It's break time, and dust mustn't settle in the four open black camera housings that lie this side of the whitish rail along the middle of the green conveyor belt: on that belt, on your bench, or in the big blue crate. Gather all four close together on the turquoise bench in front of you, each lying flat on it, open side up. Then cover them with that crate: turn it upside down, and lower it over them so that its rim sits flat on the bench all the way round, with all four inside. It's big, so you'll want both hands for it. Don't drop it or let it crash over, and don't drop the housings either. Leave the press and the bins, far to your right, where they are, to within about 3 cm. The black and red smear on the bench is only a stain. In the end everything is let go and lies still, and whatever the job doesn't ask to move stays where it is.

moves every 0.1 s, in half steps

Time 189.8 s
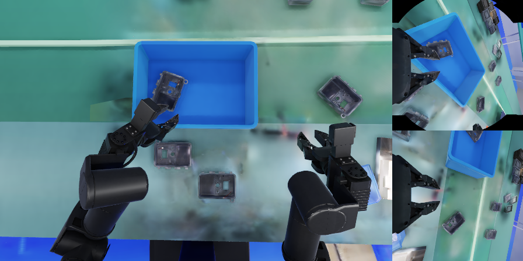C585 R585683261502585552599491511040e560655163 L475680279543577547574499433040e423654185

R521504512502512501500 L499506517499492502505
R524506514503514502500 L506508515500494500500
R526504515504516501500 L502510514500492500500
R524506514502516501500 L499510517500492500500
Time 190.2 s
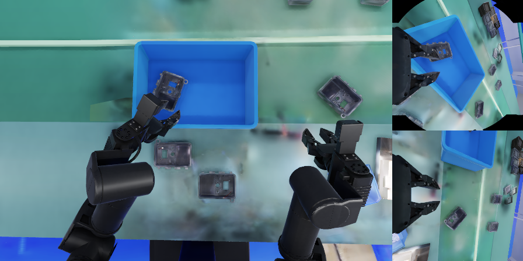C585 R590685263507585553600491501040e557655166 L476681282541577549578499437044e427654186

R517502511502510501500 L500508510498494499500
R520502510503510500505 L497508510500494500500
R521504512503512502505 L498508516499492502500
R524506514503514502500 L499510514499492502500
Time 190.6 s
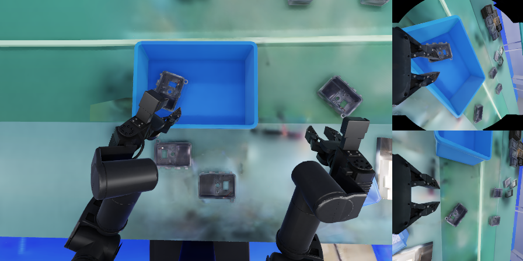C585 R594686265511584553599492492044e555655170 L476683284538578550580499441044e431655186

R527504514504514501500 L499508517500492500500
R523504516503514502500 L500510516500492500500
R519502512502512501500 L499508512500494500500
R519502512502510501500 L500508510499494502500
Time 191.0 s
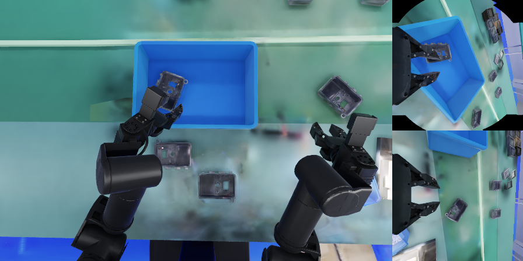C585 R599687267515583553598492483044e553655174 L477685287536578552583499444044e435655187

R521506512502512501500 L497512513499492502500
R526506513504514501500 L500512516500492500500
R526504513504514501500 L499512514500492500500
R527502511502514501500 L499516512499492502500
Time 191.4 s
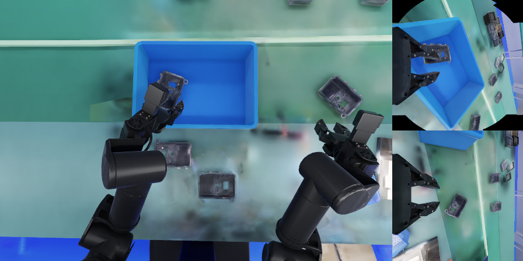C585 R604689269520583552596493474044e553655177 L477687290533578554586499449044e439655187

R521502512502512501500 L497514510499494502500
R522504515503512502500 L500512510497494500500
R526506513503512502500 L497510513499494502500
R527504511503514500500 L497508513499494502500
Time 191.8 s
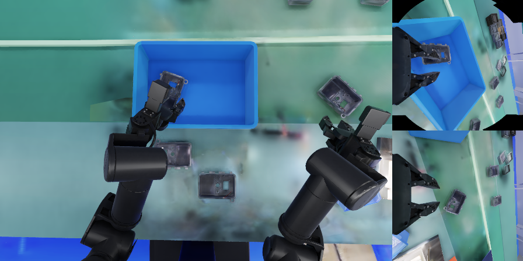C585 R609691271524582552594494466044e554655180 L478690292530579554588499452044e441654189

R527504511503514500500 L497510513499494502500
R526504513502514501500 L496510515499492502500
R526504513502514501500 L496510512497492500500
R524504511503514502500 L496508512497494500500
